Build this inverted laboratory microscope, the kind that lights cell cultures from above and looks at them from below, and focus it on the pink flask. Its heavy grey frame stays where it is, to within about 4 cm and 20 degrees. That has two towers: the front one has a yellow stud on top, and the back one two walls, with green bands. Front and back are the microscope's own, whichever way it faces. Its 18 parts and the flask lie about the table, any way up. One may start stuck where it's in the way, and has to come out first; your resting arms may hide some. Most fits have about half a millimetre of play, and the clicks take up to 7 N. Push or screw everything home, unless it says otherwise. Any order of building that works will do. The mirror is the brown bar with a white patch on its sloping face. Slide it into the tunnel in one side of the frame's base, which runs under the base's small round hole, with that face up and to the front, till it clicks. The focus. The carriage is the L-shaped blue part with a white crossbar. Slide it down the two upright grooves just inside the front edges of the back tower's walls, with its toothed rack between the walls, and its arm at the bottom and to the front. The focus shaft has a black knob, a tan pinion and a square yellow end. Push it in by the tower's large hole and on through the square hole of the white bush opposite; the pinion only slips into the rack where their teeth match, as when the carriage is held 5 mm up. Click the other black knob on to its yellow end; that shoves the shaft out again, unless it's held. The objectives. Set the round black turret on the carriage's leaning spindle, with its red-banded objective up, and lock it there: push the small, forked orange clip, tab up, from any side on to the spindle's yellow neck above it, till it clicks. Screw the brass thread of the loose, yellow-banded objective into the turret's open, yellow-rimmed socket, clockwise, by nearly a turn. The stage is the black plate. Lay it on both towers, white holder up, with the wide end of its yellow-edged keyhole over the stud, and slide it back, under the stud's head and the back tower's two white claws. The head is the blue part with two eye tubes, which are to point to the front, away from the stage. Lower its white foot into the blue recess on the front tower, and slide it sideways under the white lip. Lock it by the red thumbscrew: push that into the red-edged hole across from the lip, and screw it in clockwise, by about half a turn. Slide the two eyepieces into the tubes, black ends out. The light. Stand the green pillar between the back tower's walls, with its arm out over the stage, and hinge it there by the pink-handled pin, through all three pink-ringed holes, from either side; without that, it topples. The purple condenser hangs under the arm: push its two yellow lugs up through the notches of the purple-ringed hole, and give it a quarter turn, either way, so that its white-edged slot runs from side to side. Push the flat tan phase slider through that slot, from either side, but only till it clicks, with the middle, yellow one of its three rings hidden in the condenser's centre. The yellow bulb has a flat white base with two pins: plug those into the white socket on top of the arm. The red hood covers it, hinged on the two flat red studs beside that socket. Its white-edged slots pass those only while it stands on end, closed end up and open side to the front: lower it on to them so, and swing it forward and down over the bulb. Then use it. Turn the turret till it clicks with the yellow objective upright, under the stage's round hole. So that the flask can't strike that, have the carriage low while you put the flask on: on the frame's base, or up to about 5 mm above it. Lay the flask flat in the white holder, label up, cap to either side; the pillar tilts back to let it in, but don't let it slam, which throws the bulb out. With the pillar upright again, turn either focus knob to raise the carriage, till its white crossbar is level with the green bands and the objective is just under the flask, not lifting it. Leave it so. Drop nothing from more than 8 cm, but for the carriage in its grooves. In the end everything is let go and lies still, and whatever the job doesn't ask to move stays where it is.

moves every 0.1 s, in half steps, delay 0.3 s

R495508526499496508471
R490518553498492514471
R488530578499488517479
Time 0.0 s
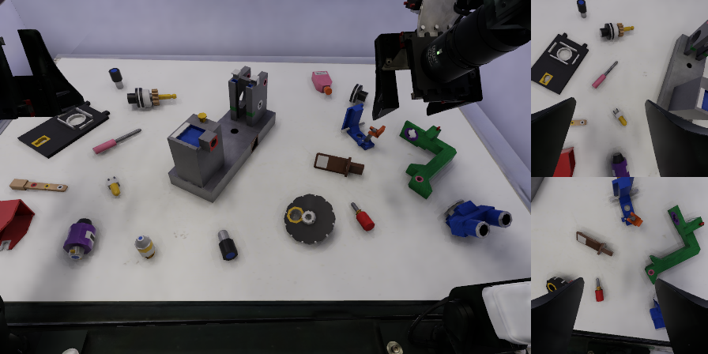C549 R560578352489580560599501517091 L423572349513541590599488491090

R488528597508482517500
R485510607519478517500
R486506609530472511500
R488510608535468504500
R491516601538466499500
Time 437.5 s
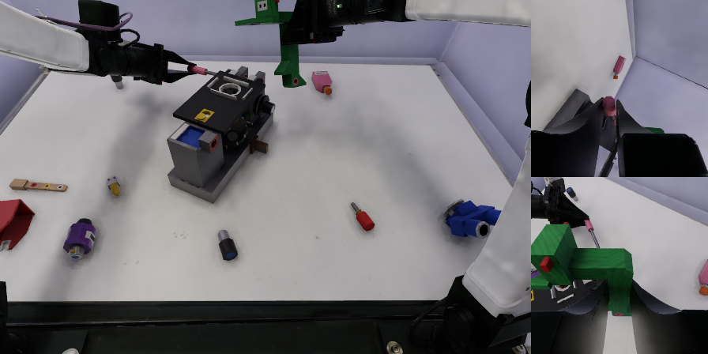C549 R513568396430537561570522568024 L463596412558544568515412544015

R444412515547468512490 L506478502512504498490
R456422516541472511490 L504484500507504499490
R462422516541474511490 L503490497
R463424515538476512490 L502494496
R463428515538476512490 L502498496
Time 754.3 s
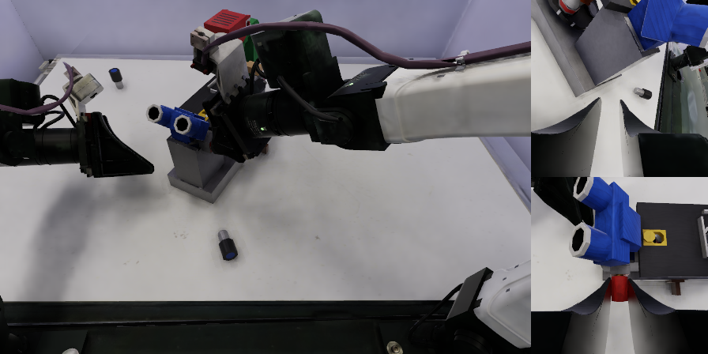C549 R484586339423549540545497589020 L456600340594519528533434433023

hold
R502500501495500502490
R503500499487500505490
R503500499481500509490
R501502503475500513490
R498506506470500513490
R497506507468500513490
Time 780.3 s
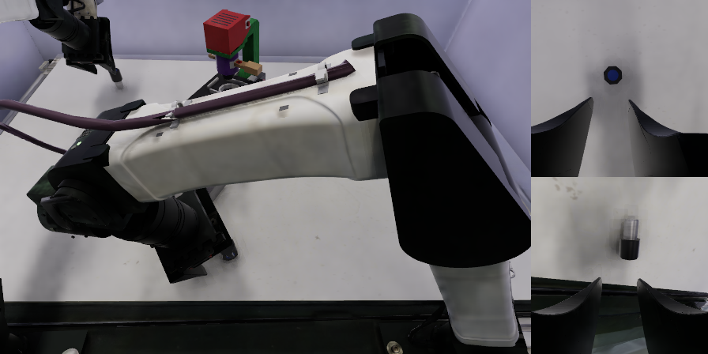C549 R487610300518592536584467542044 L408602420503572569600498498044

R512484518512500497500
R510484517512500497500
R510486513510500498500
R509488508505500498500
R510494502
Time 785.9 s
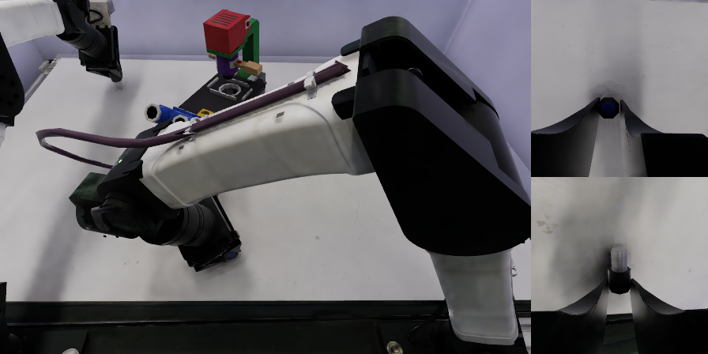C549 R491618308519588543583462540026 L409611429498571571600499504025

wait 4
R499486497 L500486500
R502474496 L501474498
R500464496 L494446489
R496456494 L488426477
R496458494 L489436476
R496464485 L482420460498500504490
R496470474 L473402447502500505490
R493470466 L463382434503500508490
R490472472 L464392443506502507490
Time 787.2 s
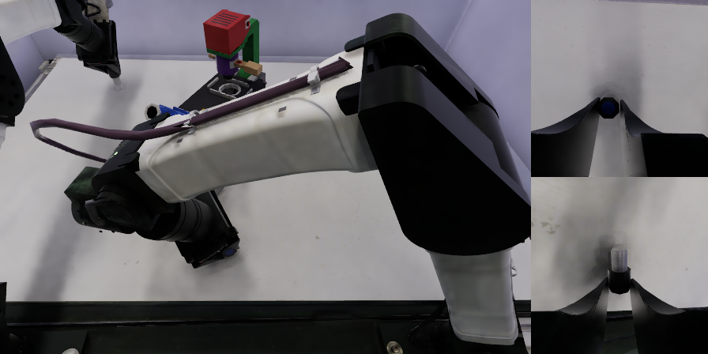C549 R490616308519588543583462540026 L409608428498572569600499504025

R494460469 L459400439505502509490
R501450472499504506490 L460424426501502509490
R506440472499506506490 L463440410496502509490
R504444476499506508490 L470448428497502507490
R510420476500510520490 L480426415504504506490
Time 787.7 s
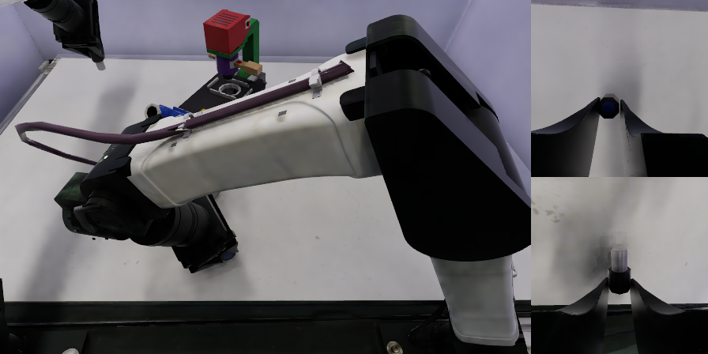C549 R490614306520588543583461541026 L406593421496570571600501505025

R520400478501514529490 L490414398508506506490
R532392477500518535490 L506420381507506503490
R545398476500520535490 L513410394514508502490
R554418475497522532490 L520414413520508500490
R542452479496516520490 L515446441515508500490
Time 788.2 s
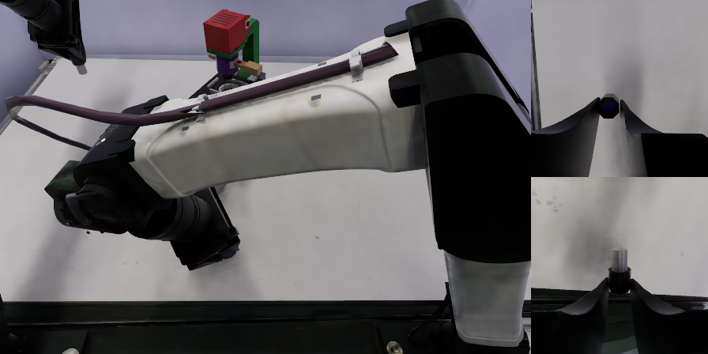C549 R491604303513589543588469537026 L403586403494573568600504504025

R537464481496518520490 L526470439512508497490
R530468485495520522490 L535478434513510495490
R536466483495524526490 L546482418514512493490
R525466487496520524490 L538470436513510495490
R516466489495520526490 L547460442520512493490
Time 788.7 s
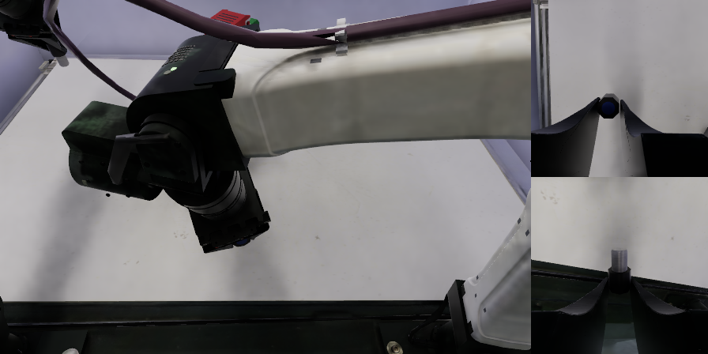C549 R498594301504591542594482529026 L406575391495568573600504503025

R508474491494522528490 L549468443522512490490
R509480489493526527490 L556490420516512487490
R507484490494520524490 L545492437512510488490
R498480490494522528490 L547488442516510487490
R492482492494524528490 L550496441519512486490
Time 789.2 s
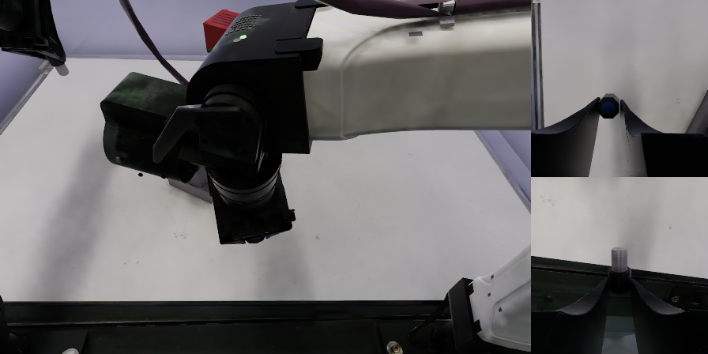C549 R501589300499591541598493519026 L412572379500563578600501499025

R492484494491528531490 L557512422517512486490
R492484494493522525490 L548506440512512488490
R489484495493522527490 L548500444516512487490
R485484494493524527490 L547508446517512486490
R485484496489528530490 L558530427513514484490
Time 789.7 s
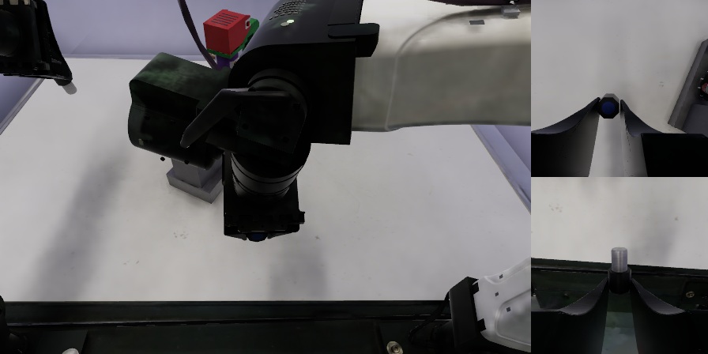C549 R502587300492592539600506505026 L421572364508557582600495494025

R486486496492522525490 L548522440510512487490
R484484497491524527490 L549516447515512485490
R479486498491524527490 L548520449516512483490
R475484498490528528490 L557538433514514482490
R479486498492522525490 L546530448511512485490
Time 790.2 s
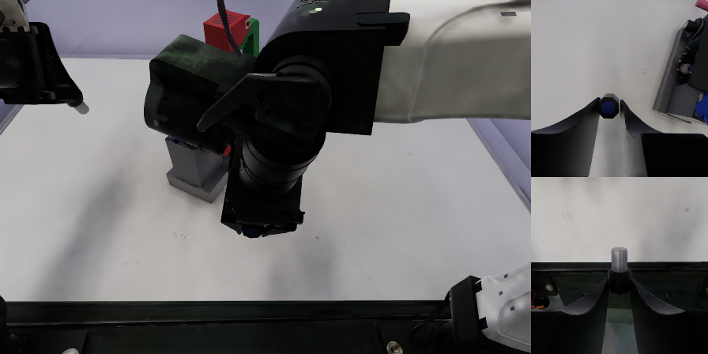C549 R500586301488592537598516492026 L428572354515550585599490489025

R477482499491524527490 L549526452512512483490
R475482502490524528490 L548530453512512481490
R472480503487528529490 L558544440511514479490
R464474508485534535490 L563542436510514476490
R456468511483538539490 L563534440511512474490
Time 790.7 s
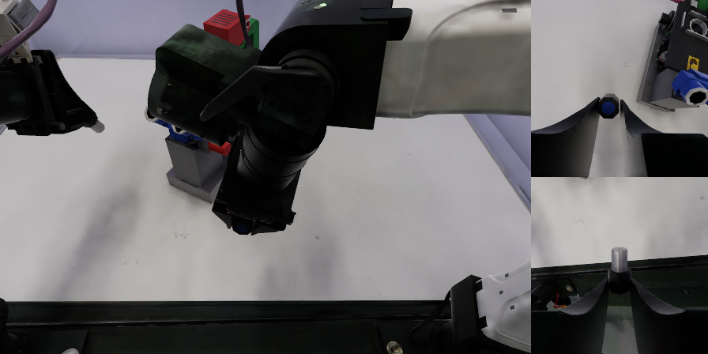C549 R497586302484592535595524480026 L437576345524543587597483482025

R443458517483540545490 L553528453508508475490
R434450522484542547490 L540526463507504479490
R421436527485540550490 L519520482504498485490
R411424534484540552490 L504518495501496492490
R423432528488530543490 L497516503500494496490
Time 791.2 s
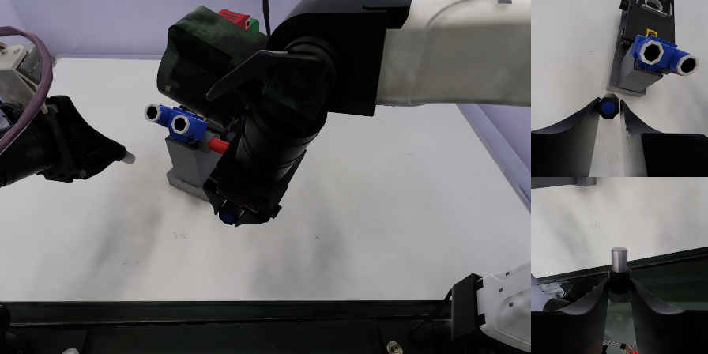C549 R492584305477592531583536456026 L450581331541532586590471468025

R424432530489524541490 L495514502
R425430528492520540490 L497516503
R421426531492520540490 L497516501
R422424538494518539490 L498516499
R430428537495516537490 L498514499
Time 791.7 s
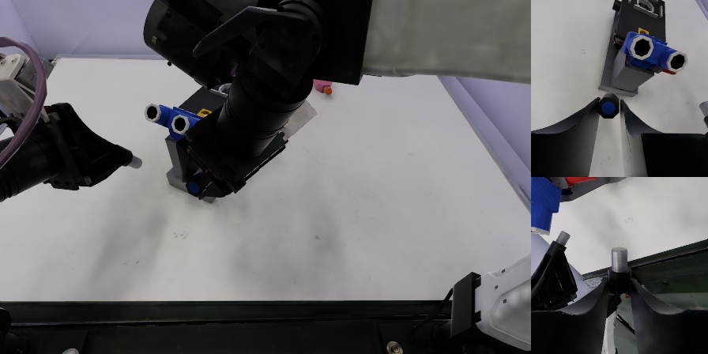C549 R481576311466589531565546440026 L451581331541530586589468469025

R446440529495512531490 L500506500
R457448525497508527490
R464454524498506525490
R471460527499504523490
R477466529500502520490
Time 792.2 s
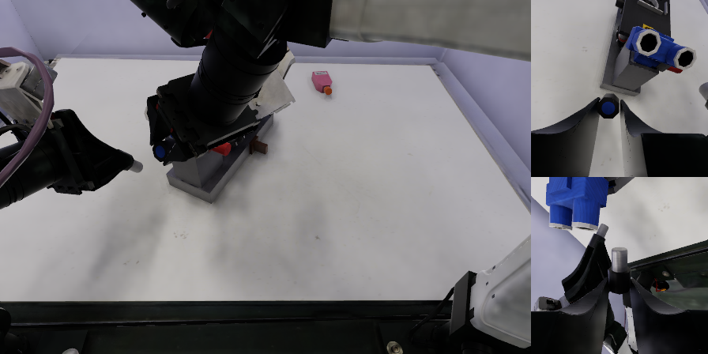C549 R472569318458584533552552433026 L451584331540530587590468470025

R479468524501500518490
R479472517502498516490
R479472513502496516490
R481474514502496516490
R483476510503496514490
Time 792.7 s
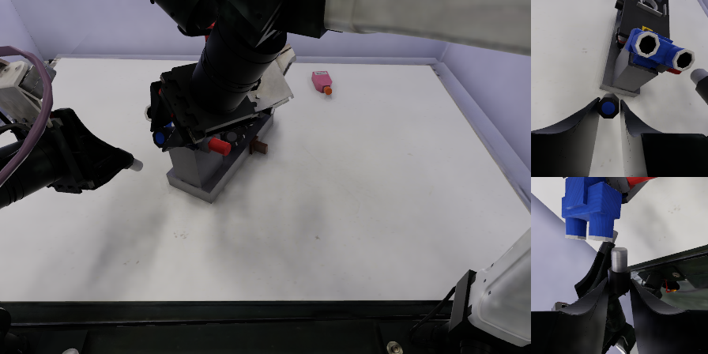C549 R472569323456584533548553430026 L451583331540530587590468470025

R483480510503496512490
R483484508503494512490
R484486506504496511490
R485486504504496511490
R487488501503496508490
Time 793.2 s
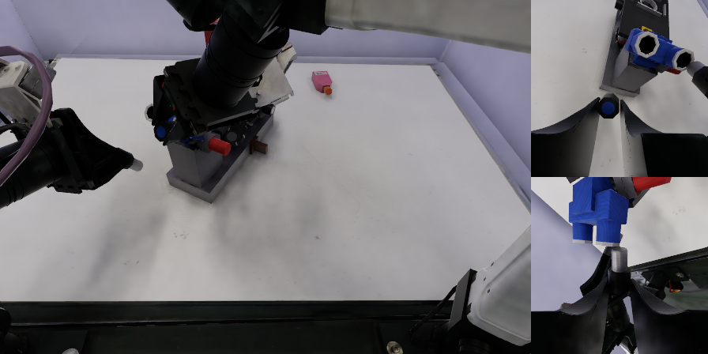C549 R471568325454583533547554430026 L451583331540530587590468470025

R487490499503496508490
R489490500503496508490
R489490500503496508490
R490490498501496507490
R493492497
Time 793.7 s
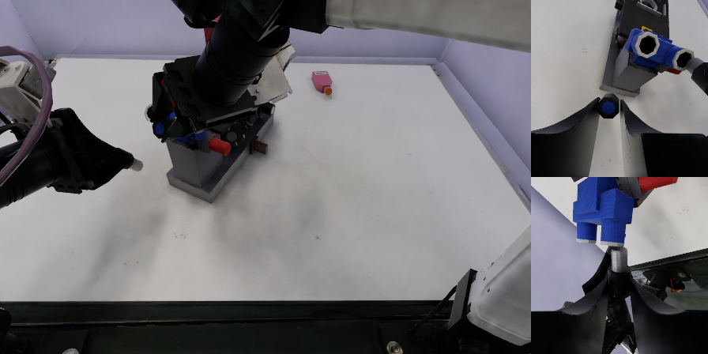C549 R471568326453582533546555430026 L451583331540530587590468470025

R497492497
R499496497
hold
R503496499
R503496499
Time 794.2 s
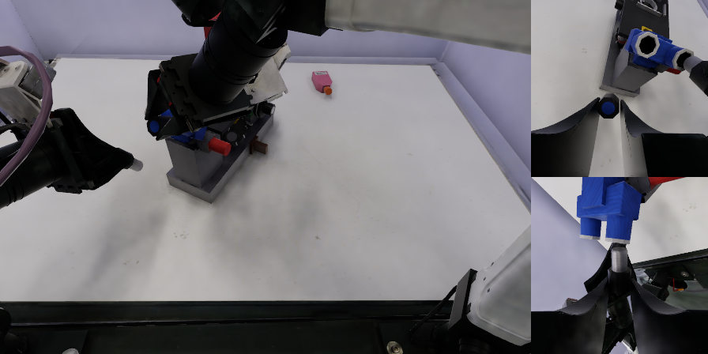C549 R469567326450580533546557431026 L451583331540530587590468470025

R502496501
R502496501
R502496501
R503496499
R503496499
R501496498
R501496498
R501496498
R503496499
R503496499
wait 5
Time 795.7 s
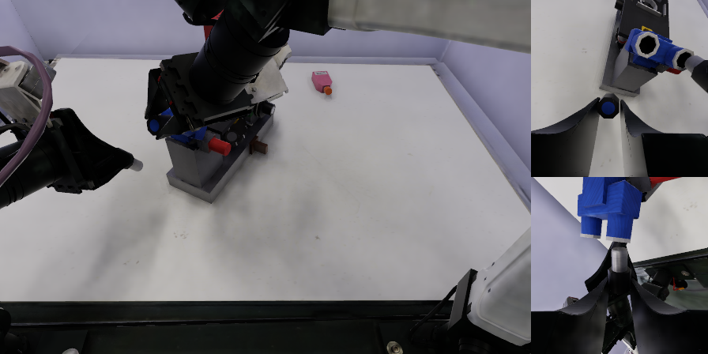C549 R470567326449580533545557431026 L451583331540530587590468470025

R499502502
R496502505
R497502507
R496502509
R496504509
R494504508
R494506508
R494506508
R494506508
R493506506
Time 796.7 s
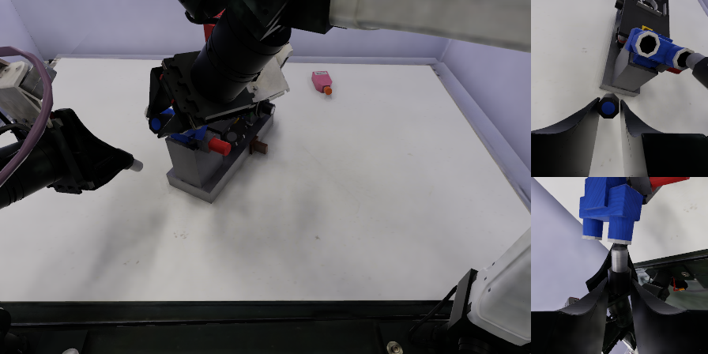C549 R470567327450580533545557431026 L451584331540530587590468470025

R492506503
R492506503
R492506503
R492506503
R494504504
R494498504
R497494503
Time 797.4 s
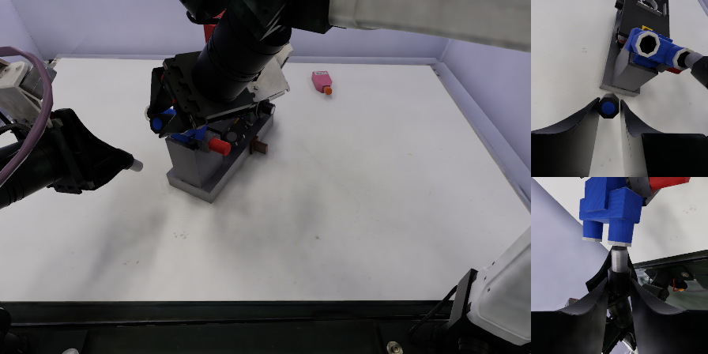C549 R470568327450580533546556431026 L451584331540530587590468470025

R497494503
R499496502
R499496502
hold
hold
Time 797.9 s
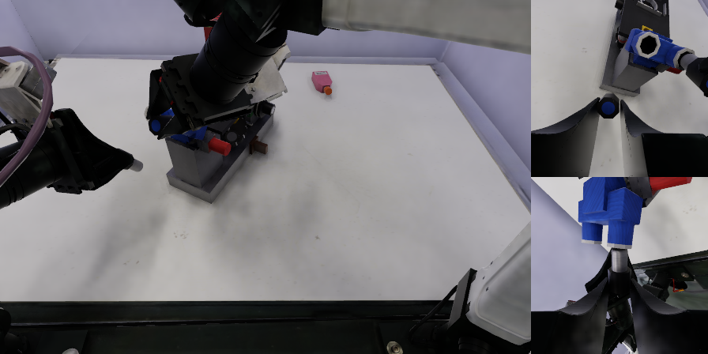C549 R469568327450580532546556431026 L451584331540530587590468470025

R499498502
R498500504
R498502504
R499502506
R500504504
R498506504
R499506502
R498506499
R498506499
R500506500
R500506500
R500506500
R500508500
R501508498
